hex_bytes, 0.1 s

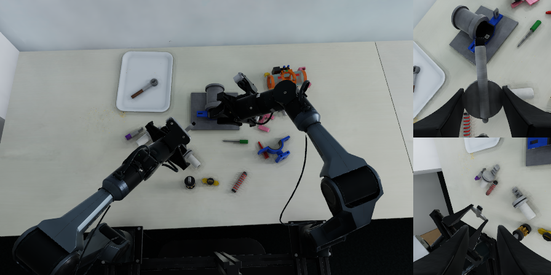R 40 752 333, -77 64 0, 63 76 -15, 31. L -75 821 294, 34 74 59, 66 26 -70, 48. Camera 993, 1 94 34, 100 -1 0

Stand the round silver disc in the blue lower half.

7FC80B8407F97FD80AB3880C7F87FA80180C803F43
